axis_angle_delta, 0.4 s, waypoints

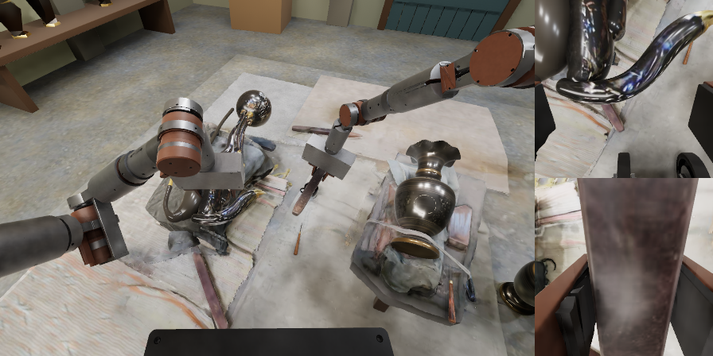R 727 -177 312, 21 6 -97, -52 -84 -17, 32. L 542 123 457, 26 0 -97, 0 -100 -1, 72. Base. Camera 152 0 950, 66 0 -75, -1 -100 0

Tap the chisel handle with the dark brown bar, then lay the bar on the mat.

right position: -9.3 1.0 -17.1; rotation: -0.39 0.77 0.51 9.3; gripper: 0.0
left position: 0.0 0.0 0.0; rotation: -0.58 -0.71 -0.40 0.1; gripper: 7.2
base: 0.0 0.0 0.0
